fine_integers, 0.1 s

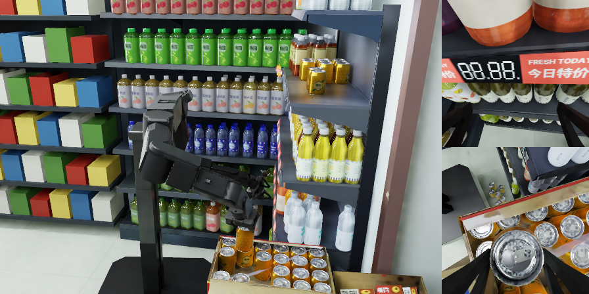R 460 -448 -427, 19 43 -88, 91 -41 0, 60. L 615 276 -644, 85 9 -51, 0 -98 -18, 99. Base. Camera 410 -1655 324, -3 94 -34, 100 3 0
45968,-44810,-42661,-23681,-15248,-5888,5968,61521,27563,-64394,-26008,1278,-14625,9939,0,0,0

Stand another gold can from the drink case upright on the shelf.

45815,-44669,-42006,-24047,-14777,-5648,1888,61517,27578,-64389,-26018,1283,-14602,9925,0,0,5
